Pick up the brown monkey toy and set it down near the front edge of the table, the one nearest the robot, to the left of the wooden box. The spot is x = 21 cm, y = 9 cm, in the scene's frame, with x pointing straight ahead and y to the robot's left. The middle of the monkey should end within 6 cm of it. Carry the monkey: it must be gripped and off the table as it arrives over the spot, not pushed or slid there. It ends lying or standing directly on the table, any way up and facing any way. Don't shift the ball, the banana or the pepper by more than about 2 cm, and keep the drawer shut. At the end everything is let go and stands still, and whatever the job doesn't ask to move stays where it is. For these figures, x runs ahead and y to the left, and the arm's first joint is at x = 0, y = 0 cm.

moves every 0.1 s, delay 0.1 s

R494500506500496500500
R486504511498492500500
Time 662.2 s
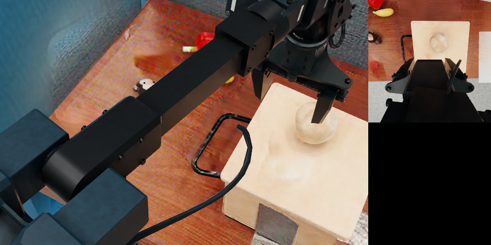C554 R523608339506599510414500552056

R475508523497484500500
R465510532496477500500
R459516538495469500500
R458521539494465499500
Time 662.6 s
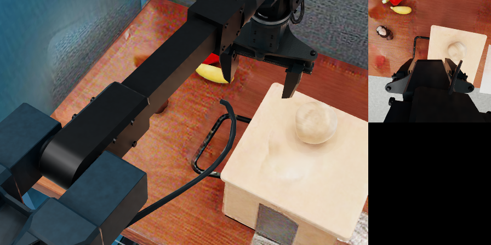C554 R512609350503599510403501526056

R458526539493463499500
R458528538494462499500
R460534536495463499500
R462537534495463499500
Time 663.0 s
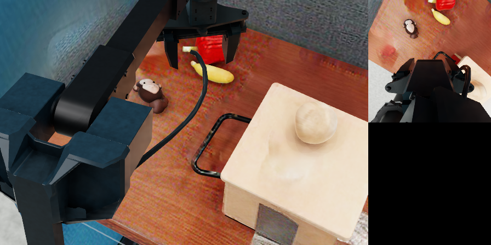C554 R497618365500600507403502474056

R467542529495467499500
R471545526495471500500
R479542517496478500500
R485539511497484499500
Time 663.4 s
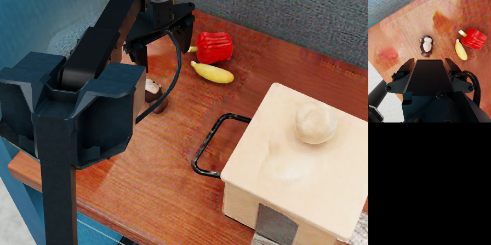C554 R486632376498600504421501438056

R491530504497491499500
R494523501497497499500
R497514500
R498509498
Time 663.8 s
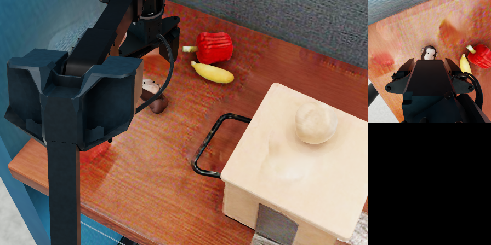C554 R484639378498600502426500433056

R499506498
R499505498
R499505498
R499505498
R499504498
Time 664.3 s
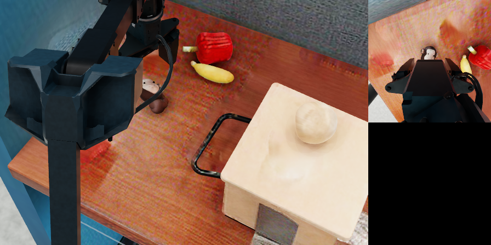C554 R484640379499600502426501433056

R500502499
hold
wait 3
R500506500
R500513500
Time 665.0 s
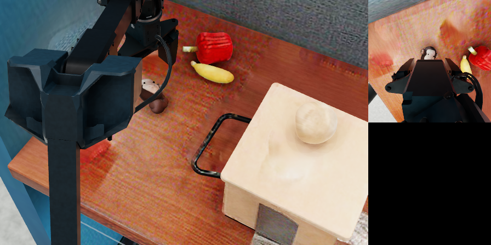C554 R484640379499600503426502432056

R500521498
R500525497
R500523497
R500521497
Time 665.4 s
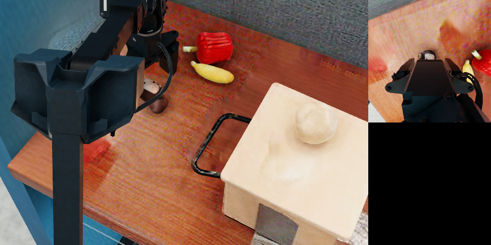C554 R484648379500600503426502432056

R500515498
R500512498
R500507498499500500493
R500503498499500500493
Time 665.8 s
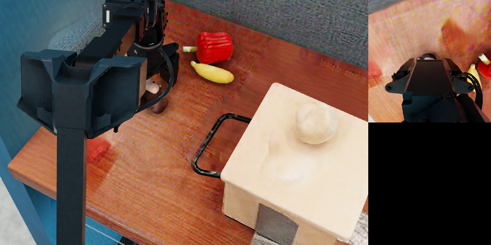C554 R484653379500600503426501432054

R500501498500500500486
R500501498500500500486
R500501498499500501486
R500499500500500500486
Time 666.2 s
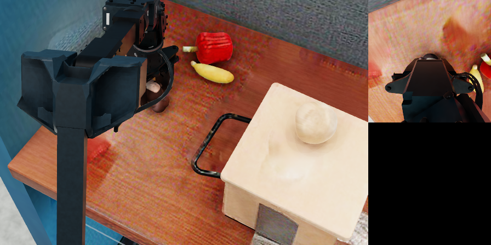C554 R484653379500600503426501432036

R501500499500501500486
R501500499500501500486
R500500499499500500486
R500500499500500500493
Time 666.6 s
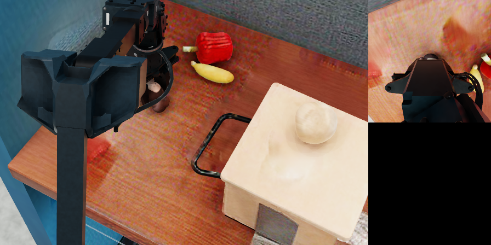C554 R484653379500600503426501432033

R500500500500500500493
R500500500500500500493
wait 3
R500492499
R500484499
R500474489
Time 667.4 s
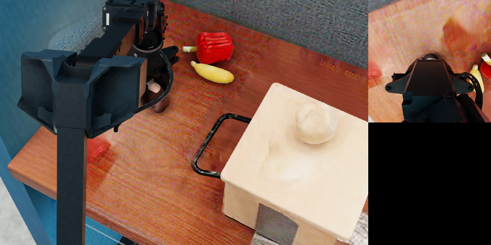C554 R484653379500600502426501432033

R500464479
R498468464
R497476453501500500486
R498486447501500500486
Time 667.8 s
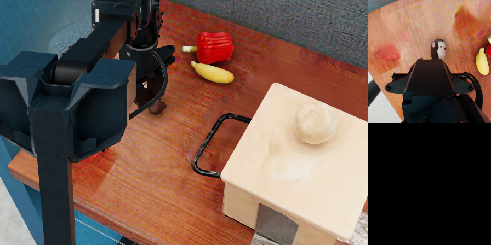C554 R482643364499600499427499432021

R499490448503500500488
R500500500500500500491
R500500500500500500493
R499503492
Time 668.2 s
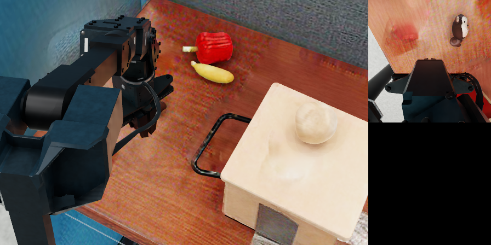C554 R483642356499600501427500432000

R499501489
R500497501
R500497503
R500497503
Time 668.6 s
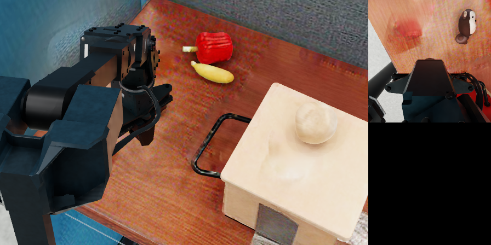C554 R482643352499600498427498432000

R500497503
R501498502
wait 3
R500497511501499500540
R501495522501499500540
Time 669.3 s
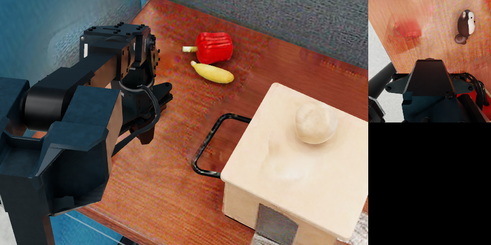C554 R482642353499600500427499432013

R501489539501498500540
R500489547499497500524
R499496547500496500512
R499505541499496500500
